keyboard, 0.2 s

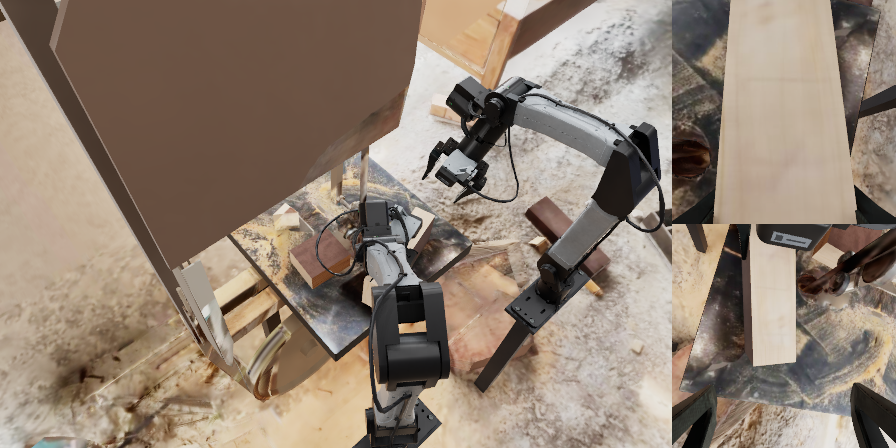R 227 827 697, -46 87 -21, -80 -30 53, 81. L 134 942 589, 34 81 47, 84 -4 -54, 50. Camera 1015, 0 81 59, 100 0 0

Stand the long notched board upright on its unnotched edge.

R> a7 f12 w10 k2 e1 l4 x1 L> f8 x41
